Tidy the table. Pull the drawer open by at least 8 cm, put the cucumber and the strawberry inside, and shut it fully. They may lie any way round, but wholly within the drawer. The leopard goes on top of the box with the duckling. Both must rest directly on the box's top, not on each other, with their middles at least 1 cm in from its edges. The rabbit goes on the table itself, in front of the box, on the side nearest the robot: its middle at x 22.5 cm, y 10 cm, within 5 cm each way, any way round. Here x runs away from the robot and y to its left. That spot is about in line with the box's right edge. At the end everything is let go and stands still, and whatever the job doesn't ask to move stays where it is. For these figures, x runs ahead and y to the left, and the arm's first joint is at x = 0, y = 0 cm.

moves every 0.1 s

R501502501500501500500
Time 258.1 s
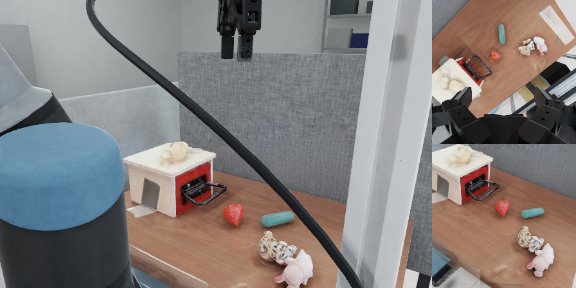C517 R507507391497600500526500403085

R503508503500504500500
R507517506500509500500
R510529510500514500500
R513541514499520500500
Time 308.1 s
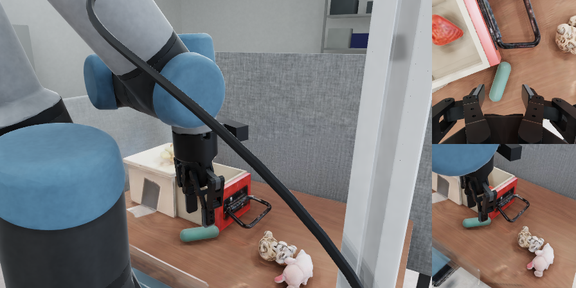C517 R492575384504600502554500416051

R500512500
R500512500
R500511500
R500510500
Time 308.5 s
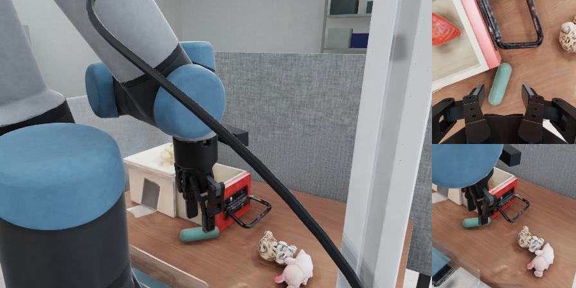C517 R492578384504600502554500416051

R500509500
R500508500
R500508500
R500507500
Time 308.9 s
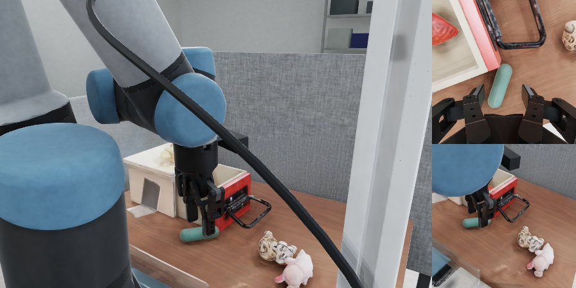C517 R492580384504600502554500416051

R500507500
R500506500
R500505500
R500504500
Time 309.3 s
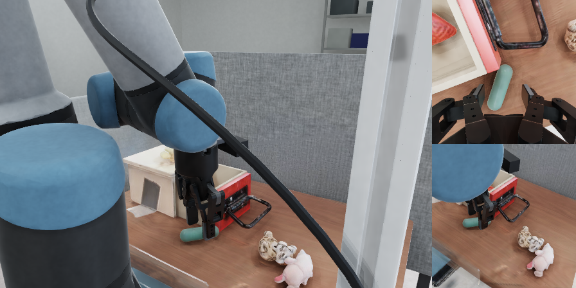C517 R492581384504600502554500416051

R500504500
R500504500
R500504500
R500504500
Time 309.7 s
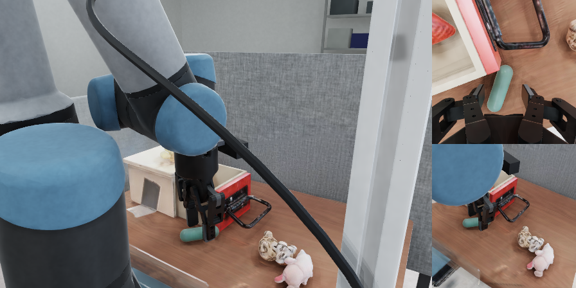C517 R492582384504600502554500416051

R500504500
R500504500
R500504500
R500503500500500500460
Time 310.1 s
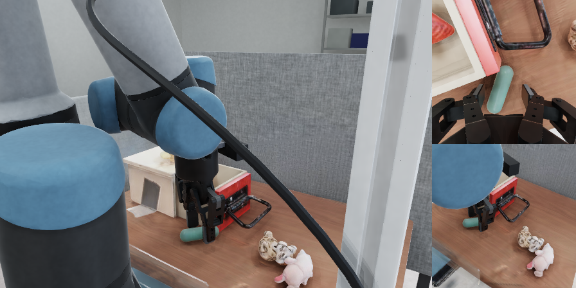C517 R492583384504600502554500416051

R500503499500500500460
R500502499500500500460
hold
R500501500500500500460
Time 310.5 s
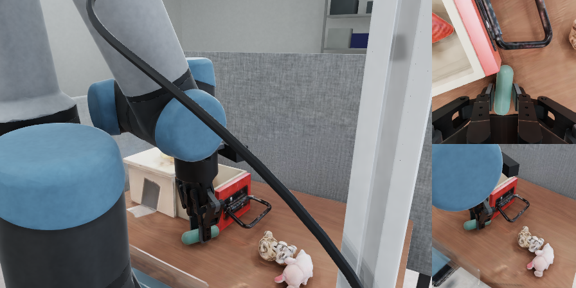C517 R492583384504600502554500416026

R501500500500500500474
R501499500500500500479
R501499500500500500479
R500499500500500500479
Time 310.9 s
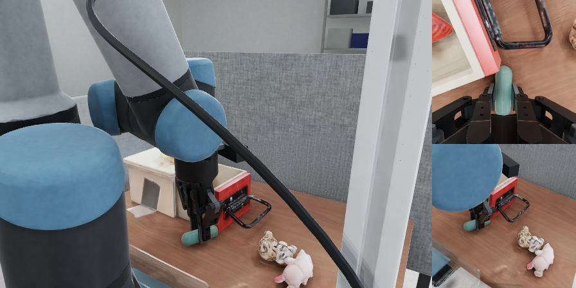C517 R492584384504600502554500416022

hold
hold
hold
R501496500
R501493500
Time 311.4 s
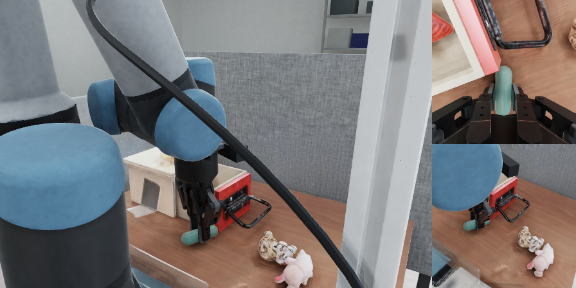C517 R492583384504600502554500416021

R501490500
R501488500
R500490500
R500493500
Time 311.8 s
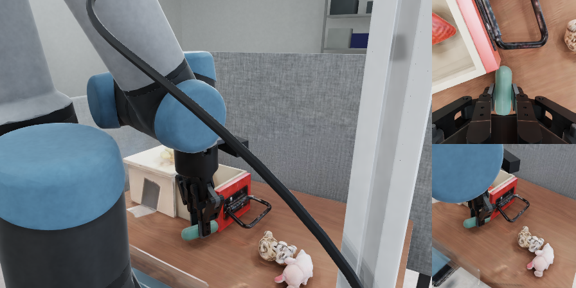C517 R492581384504600502554500416021

R500496500
hold
hold
hold
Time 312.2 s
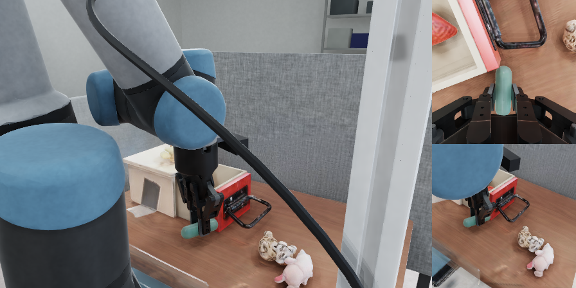C517 R492580384504600502554500416021

hold
R500494501
R500488501
R500483501
R500479500
R500478500
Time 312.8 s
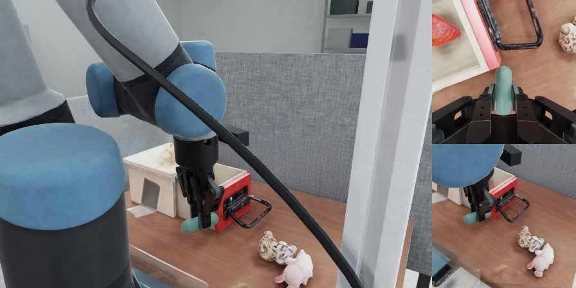C517 R492577384504600502554500416021

R500477500
R500476500
R500476500
R500476500
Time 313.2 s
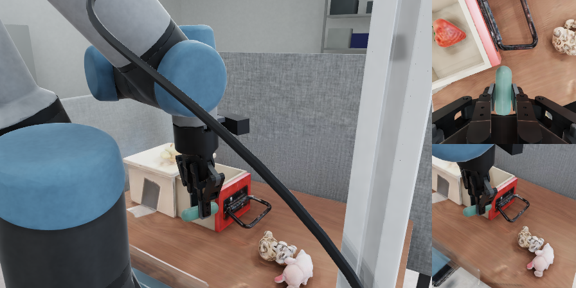C517 R492571384504600502554500416021

R500476500
R500476500
R500476500
R500476500
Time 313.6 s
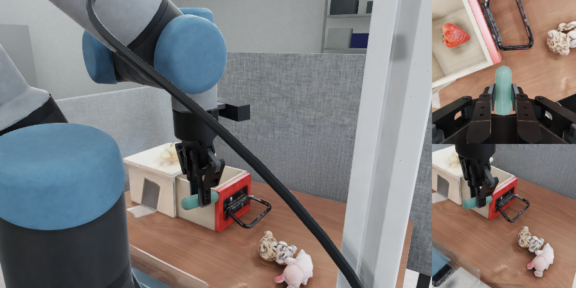C517 R492566384504600502554500416021

R500476500
R499481500
R499487500
R499493500
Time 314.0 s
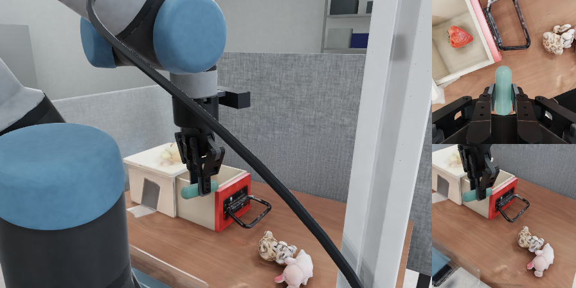C517 R492560384504600502554500416021

R500496500
hold
hold
hold
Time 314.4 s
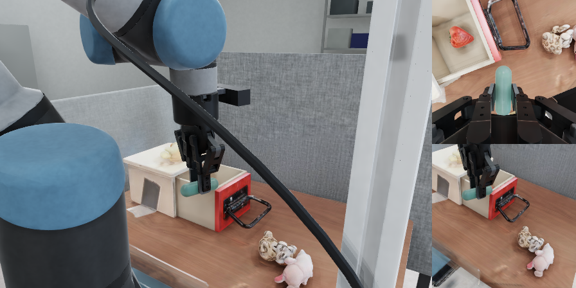C517 R492559384504600502554500416021

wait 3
R500500502500503500490
R501499504500507500490
R502498507500512501490
R503496510500517502490
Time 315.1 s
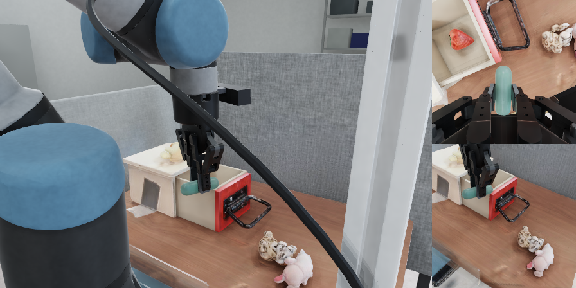C517 R492559385504600502550500413021

R504495513499521502490
R505494516499526503490
R505494518499529503490
R505494521498532503490
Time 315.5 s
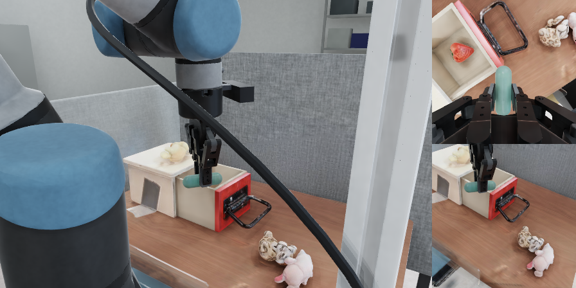C517 R493558389502600501531501405021

R505494523498535503490
R505495525498537503490
R505495526497538503490
R505496527497538502490
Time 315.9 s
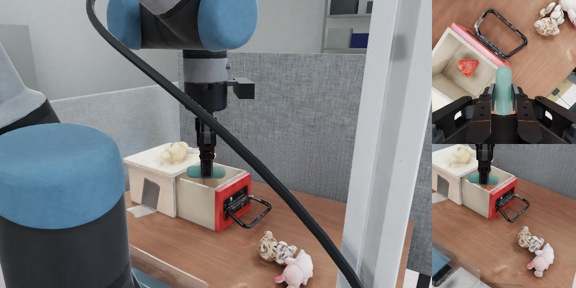C517 R495556395500600500501500400021

R504497527496538502490
R503498527496537502490
R503499526496536502490
R502500525496534501490
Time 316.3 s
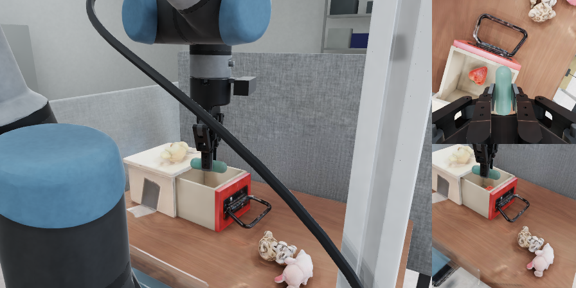C517 R496555401497600497471497404021

R502501523496531501490
R501502521497528501490
R501502518497524500490
R500502515497519500490
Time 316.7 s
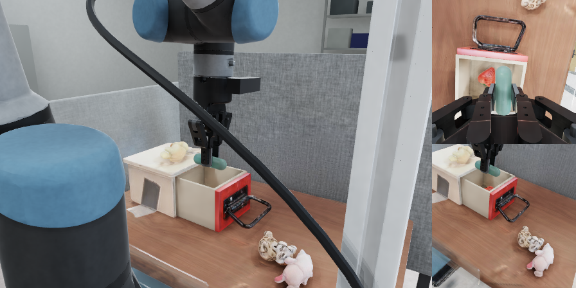C517 R496556406496600496449494414021

R500502511498514500490
R500501507498509500490
R500501504499505500490
hold
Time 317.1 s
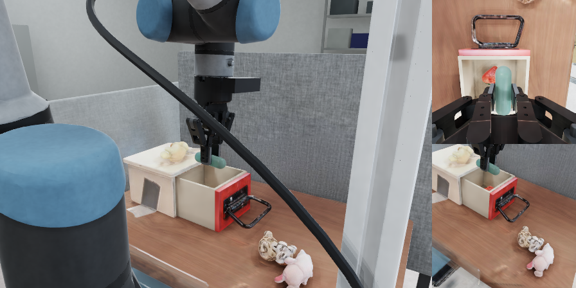C517 R496556408496600495441493419021

hold
hold
hold
hold
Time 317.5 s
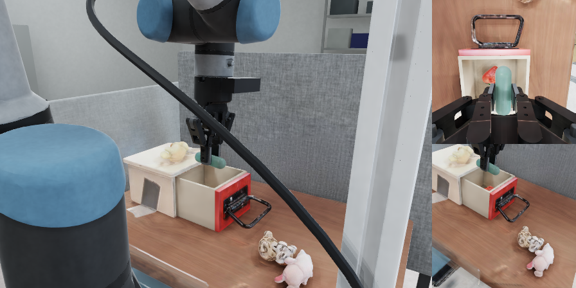C517 R496556409496600495440493420021

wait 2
R500506500502500503490
R499511500505500507490
R499516501505500507490
R499520500504500505490
R499522500503500503490
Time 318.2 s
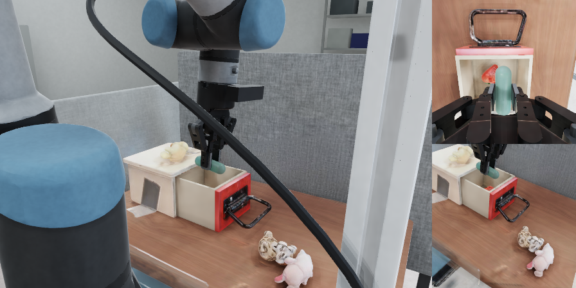C517 R496558409491600497441493420021

R499524500
R499524500
R500524499
R500524499
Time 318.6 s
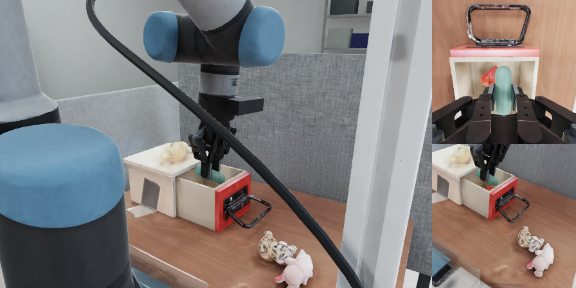C517 R496564409490600499441493420021

R500523499
R499520499
R499517499
R499514499
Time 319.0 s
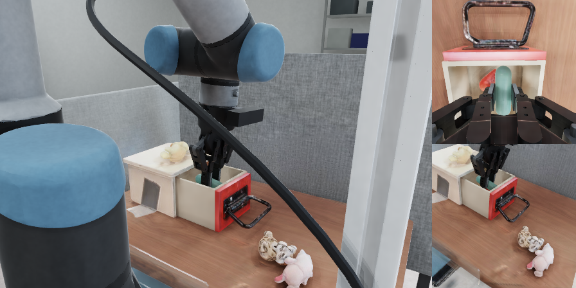C517 R496569409490600499441493420021

R499512499
R499509499500500501514
R499507500500500501509
R499504500500500501509
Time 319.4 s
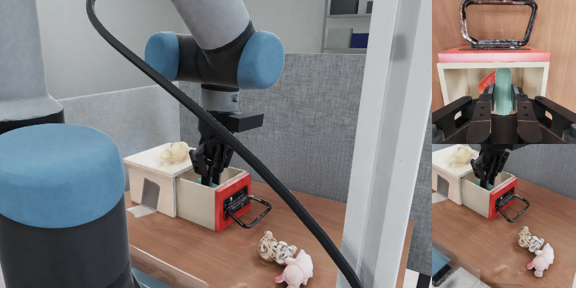C517 R496571409490600499441493420022

R499503500500500500509
R500497499500500500507
R500491499
R500487499
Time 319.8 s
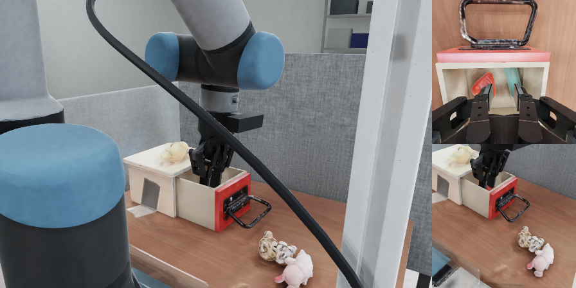C517 R496571409490599498441493420030

R500483500
R500480500
R501479500
R501478500
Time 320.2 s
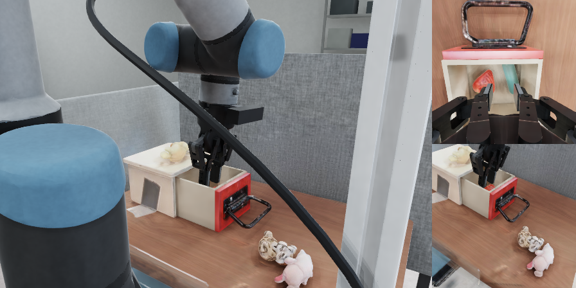C517 R496567409490599498441492420030

R501478500
R501478501
R501478501
R501483501
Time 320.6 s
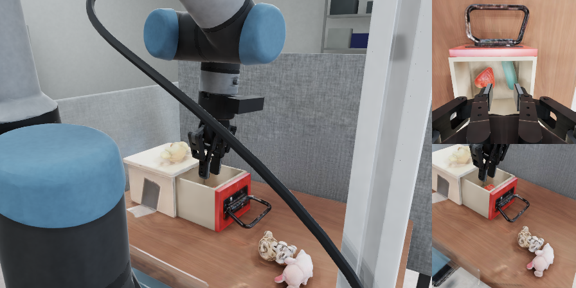C517 R496563409490599498441492420030

R501488500
R501492500
R500495500
R501496500
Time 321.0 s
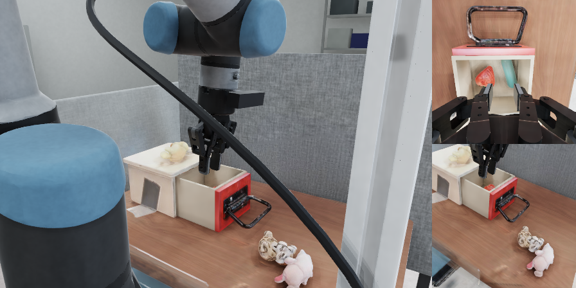C517 R496561409490599498441492420030

R501497500
R501498500
hold
hold
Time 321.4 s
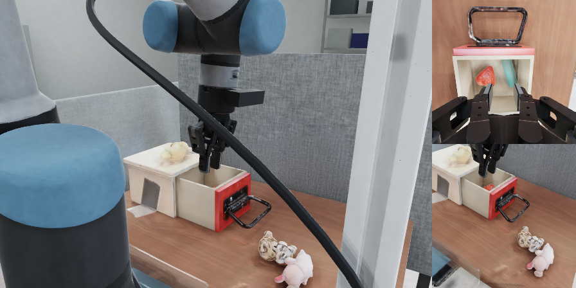C517 R496560409490599499441493420030

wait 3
R505500498502500503500
R509500495505500505500
R514500492507500507500
R516501490508501509500
R517501489509501509500
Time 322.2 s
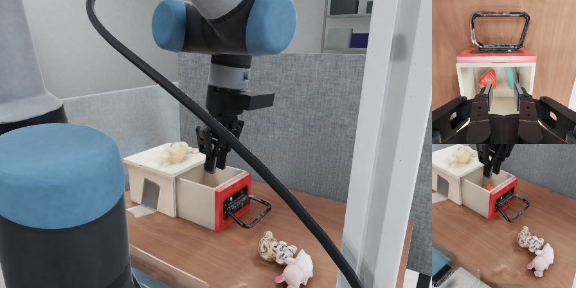C517 R499560407485599504441494419030

R518501489509501510500
R518501488510501510500
R518501489509500510500
R518501488510500510500
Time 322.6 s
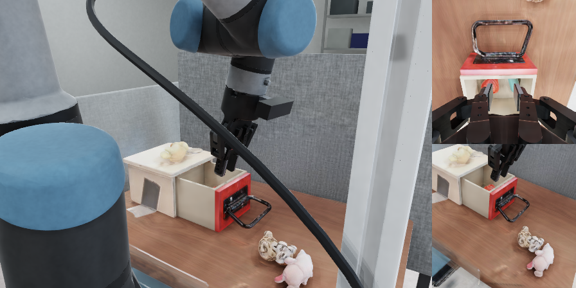C517 R504560405478597511441496419030

R518501488510500510500
R518501488510501510500
R517501489509501510500
R517502489509501511500
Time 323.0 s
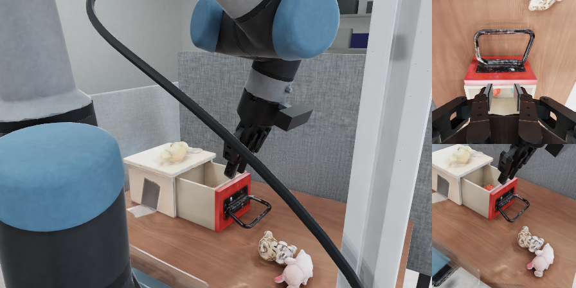C517 R509560402470594519441498419030

R518502489510501511500
R517505490510501511500
R517509491510501511500
R513514493507501508500
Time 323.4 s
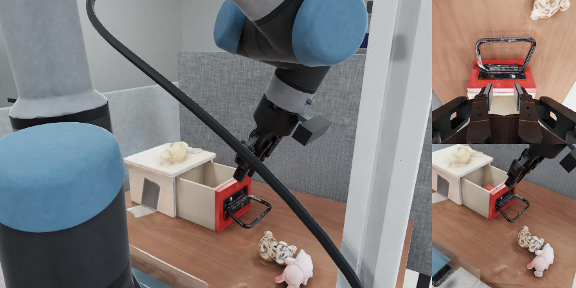C517 R513561399463589527441499419030

R509518495505500505500
R505521497503500503500
R502523499
R497523502
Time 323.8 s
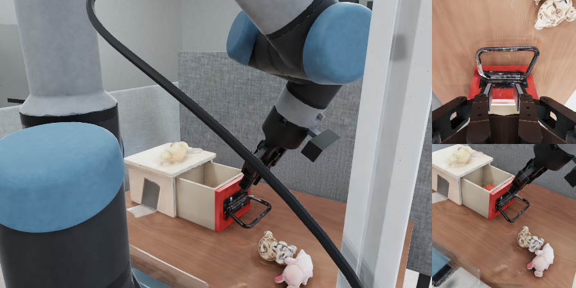C517 R515565398460587529441500419030

R494523504
R489518507
R485513510
R482508512
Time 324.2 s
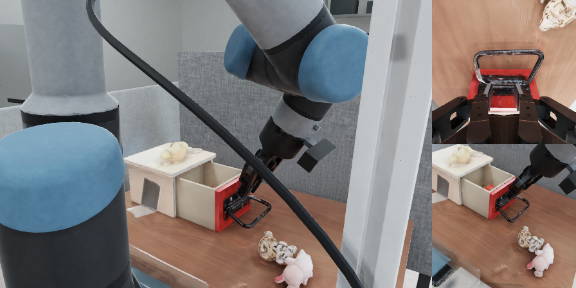C517 R514569399460587530441500419030

R480505513
R478504514
R478503514
R477502515
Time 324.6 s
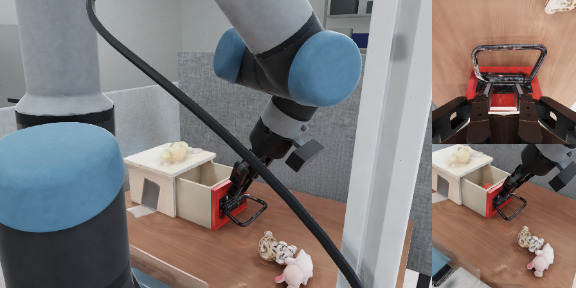C517 R510570402460587530441500420030

R477501515
R477501515
R477501515
R478501515
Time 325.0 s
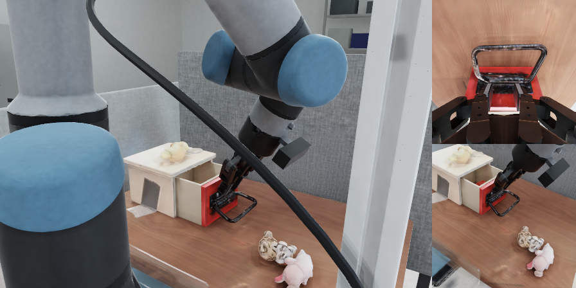C517 R505570406460587530441500420030

R478501515
R477501515
R477500515
R477500515
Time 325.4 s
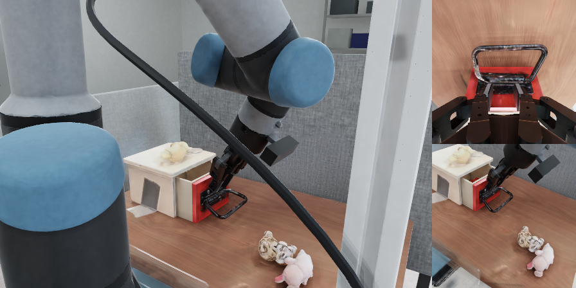C517 R501570409460587530441500420030

R478500514
R478500514
R477501515
R477501515
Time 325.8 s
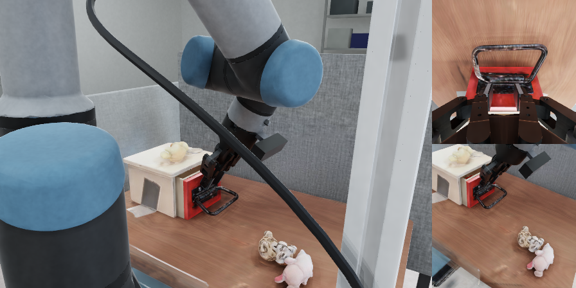C517 R496570413460587530441500420030

R480501513
R482501511
R485501509
R488501507
